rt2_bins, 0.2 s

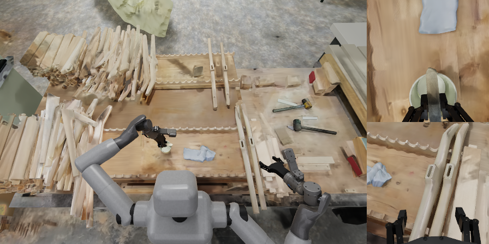R 257 -441 268, 75 29 -60, 35 -94 -1, 72. L 424 111 105, 1 -37 -93, -100 0 -1, 18. Camera -88 -28 1207, 52 2 -85, 1 -100 -2

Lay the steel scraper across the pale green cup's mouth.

0 128 128 128 128 128 128 0 129 127 122 128 128 128 242
